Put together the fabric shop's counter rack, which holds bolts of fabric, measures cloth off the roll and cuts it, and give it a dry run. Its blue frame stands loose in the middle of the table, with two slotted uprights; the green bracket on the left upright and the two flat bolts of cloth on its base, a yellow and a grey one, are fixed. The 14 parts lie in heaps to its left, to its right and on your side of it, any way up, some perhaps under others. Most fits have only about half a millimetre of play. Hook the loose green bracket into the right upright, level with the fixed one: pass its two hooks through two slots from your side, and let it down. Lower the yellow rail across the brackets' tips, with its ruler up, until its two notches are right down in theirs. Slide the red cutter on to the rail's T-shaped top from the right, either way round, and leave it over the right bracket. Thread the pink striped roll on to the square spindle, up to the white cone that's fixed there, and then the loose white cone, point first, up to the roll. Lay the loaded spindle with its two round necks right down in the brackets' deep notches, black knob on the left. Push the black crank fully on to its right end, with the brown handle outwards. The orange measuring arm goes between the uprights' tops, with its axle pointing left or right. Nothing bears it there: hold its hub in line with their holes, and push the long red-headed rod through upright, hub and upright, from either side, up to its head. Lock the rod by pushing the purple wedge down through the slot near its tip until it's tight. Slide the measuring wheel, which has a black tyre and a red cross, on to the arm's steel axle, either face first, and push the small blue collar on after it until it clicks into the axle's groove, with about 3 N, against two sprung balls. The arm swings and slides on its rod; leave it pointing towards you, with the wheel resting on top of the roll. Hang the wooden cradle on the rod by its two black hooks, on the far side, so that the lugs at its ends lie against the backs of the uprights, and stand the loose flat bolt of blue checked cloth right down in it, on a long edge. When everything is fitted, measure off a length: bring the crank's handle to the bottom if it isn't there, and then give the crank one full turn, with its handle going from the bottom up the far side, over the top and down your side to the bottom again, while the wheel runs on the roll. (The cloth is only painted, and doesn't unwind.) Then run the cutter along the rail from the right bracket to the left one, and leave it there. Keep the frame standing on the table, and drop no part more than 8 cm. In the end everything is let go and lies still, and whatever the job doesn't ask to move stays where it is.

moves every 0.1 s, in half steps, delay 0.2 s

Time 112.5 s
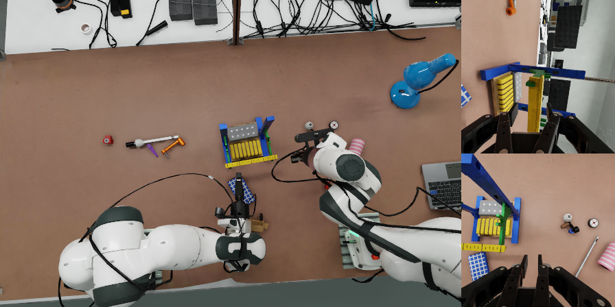C583 R569743282495597525598500521022e650631188 L507761263496522598490403521055e436652212

L364502513491410448500
L366506517495408447500
L369508517500408447500
L370508516505408448500
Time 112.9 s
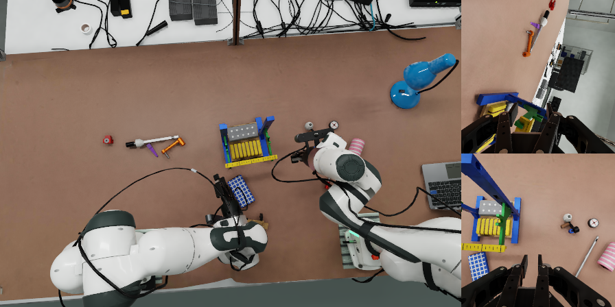C583 R569743282495597525598500521022e650631188 L486760262462531587460410515055e433648210

L372508518510406447500
L374510521514406449500
L378512523517406450500
L378512528520406452500
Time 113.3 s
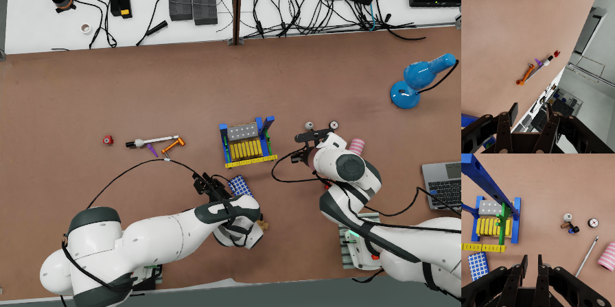C583 R569743282495597525598500521022e650631188 L467760264437541566440420493055e428646212

L379512529524406454500
L379514529529404458500
L379516529531404460500
L379518532533404463500
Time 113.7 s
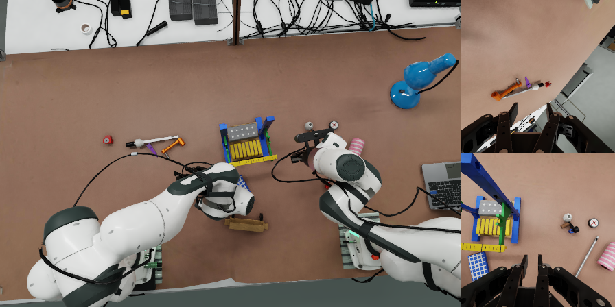C583 R569743282495597525598500521022e650631188 L445762269422554532438438452055e419643213

L379518532535404466500
L380518536536402471500
L381518538537402472500
L383520541539402476500
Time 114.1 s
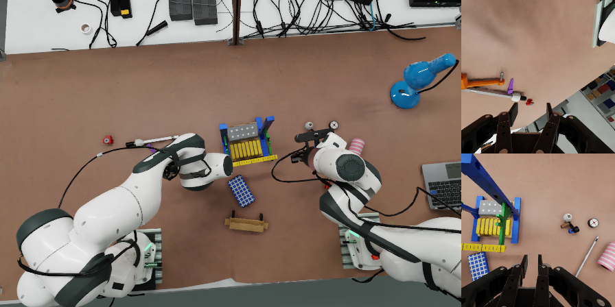C583 R569743282495597525598500521022e650631188 L429764274423563506456455422055e412641214

L385522545539402478500
L389522550538400481500
L392522555539400483500
L393522563539398486500
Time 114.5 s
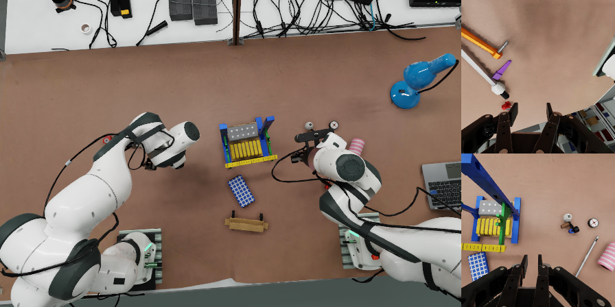C583 R569743282495597525598500521022e650631188 L407767281436575480501475403055e403640215

L394522568537398487500
L394526572534396489500
L393530578533396492500
L394538582532396493500
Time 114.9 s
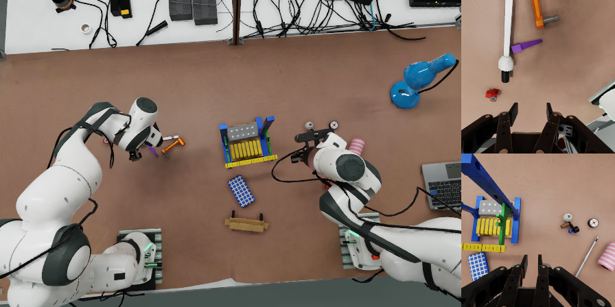C583 R569743282495597525598500521022e650631187 L391768287454583469541488409055e397640217

L393544588530394494500
L394546590527396494500
L392546593525396495500
L403544586522408497500
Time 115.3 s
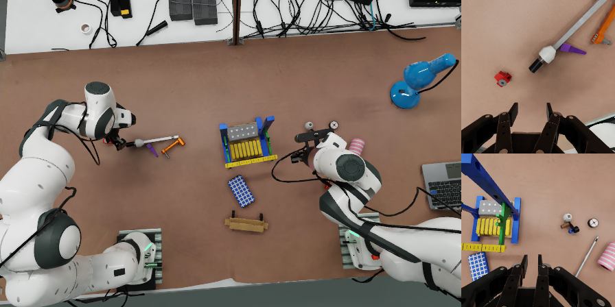C583 R570743282495597525598500521022e650631187 L372771298479592466583499445055e388642222

L415542578516420499500
L440546561512440499500
L458550548508454502500
L477556530504468502500
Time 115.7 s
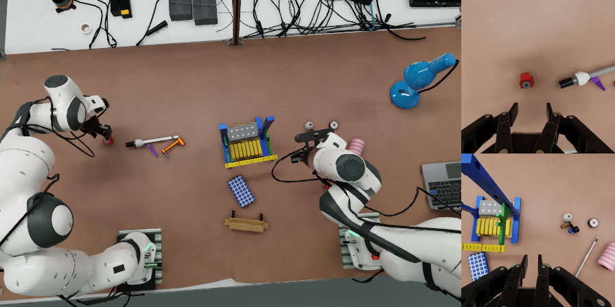C583 R570743282495597525598500521022e650631187 L358774307496596471599500485055e381646228

L488558518501480502500
L493546512501486502500
L493534512501488502500
L492522510501490502500
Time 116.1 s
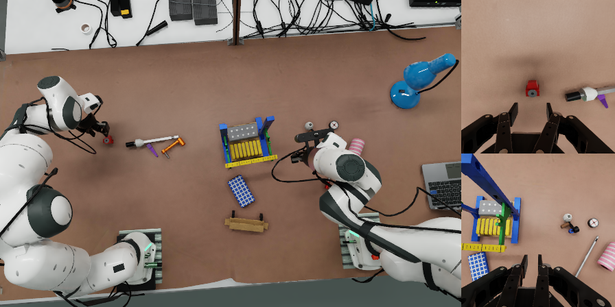C583 R570743282495597525598500521022e650631187 L355780310500596473600500497055e379649231

L491516508499490503500
L491514508499490503500
L491514508499490503500
L491514508498494501500
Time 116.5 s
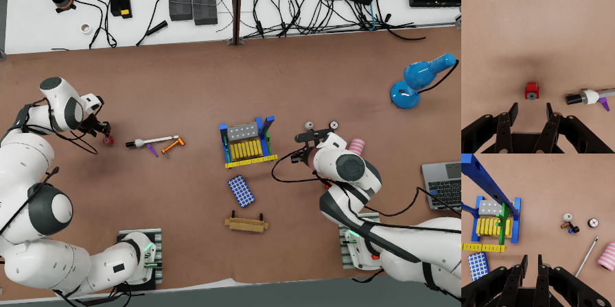C583 R570743282495597525598500521022e650631187 L355782310500596474600500498055e379650232

L494514509
L497510509
L500506507
L502500503
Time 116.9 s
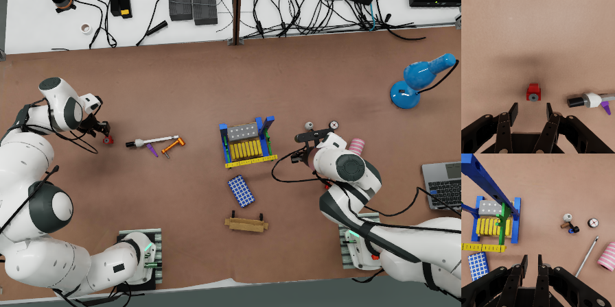C583 R570743282495597525598500521022e650631187 L354783311500596473600500501055e378651233

L504496499
L502494496
L501494494
L500494493
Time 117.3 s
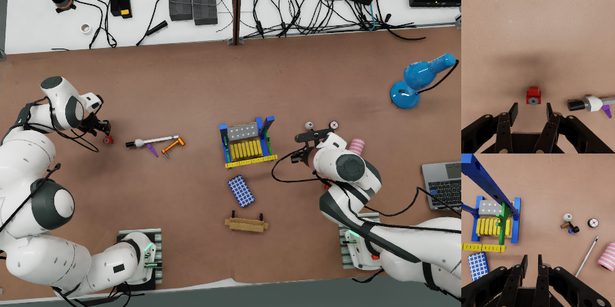C583 R570743282495597525598500521022e650631187 L354784312500596473600500501055e378652235

L500494493
L501494494
L501494494
L501494497
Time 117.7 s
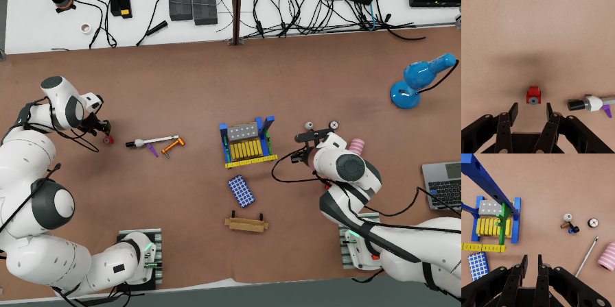C583 R570743282495597525598500521022e650631187 L354784312500596473600500501055e378652235

L501494497
L501496497
L501496497
hold
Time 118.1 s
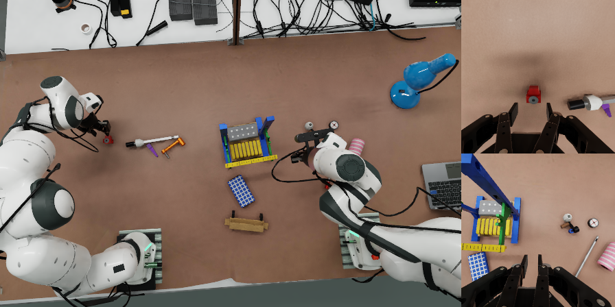C583 R570743282495597525598500521022e650631187 L354784312500596473600500502055e378652234

hold
L501502497
L502502496
L502520492502498499500
L500536486
L499554484
